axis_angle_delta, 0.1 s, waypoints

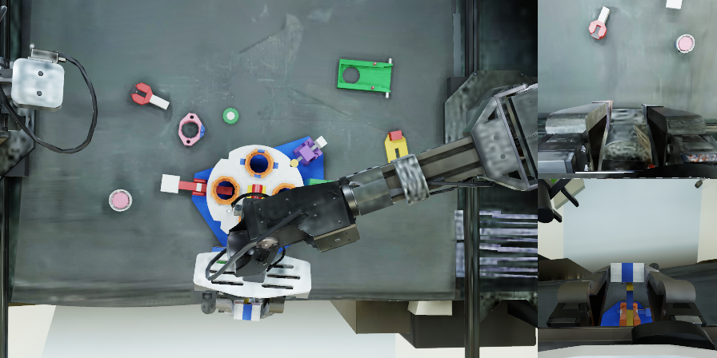R -294 -6 174, -60 6 -80, 10 100 0, 38. L -9 291 247, 0 -12 -99, -100 0 0, 28. Camera -122 0 852, 3 -6 -100, 0 -100 6

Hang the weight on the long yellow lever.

right position: 0.8 0.2 0.2; rotation: 0.14 0.00 -0.99 1.2; gripper: 0.0
left position: 0.2 -0.2 -0.6; rotation: 1.00 -0.03 0.00 1.8; gripper: 2.9
